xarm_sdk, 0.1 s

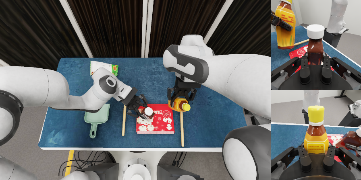R 397 -200 158, -66 3 -75, -4 100 7, 57. L 362 -36 105, -47 -74 -48, -83 56 -4, 36. Camera 167 -2 874, 39 3 -92, 3 -100 -2
right.set_servo_cartesian([397.0, -200.5, 158.3, 174.9, -40.7, -174.6])
right.set_gripper_position(572)
left.set_servo_cartesian([361.8, -36.2, 104.5, -175.0, -61.3, -128.4])
left.set_gripper_position(361)

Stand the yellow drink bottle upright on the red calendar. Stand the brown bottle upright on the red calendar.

right.set_servo_cartesian([383.0, -179.2, 165.3, 176.7, -52.1, -199.5])
right.set_gripper_position(176)
left.set_servo_cartesian([362.5, -41.3, 94.2, -173.4, -62.7, -130.8])
left.set_gripper_position(0)
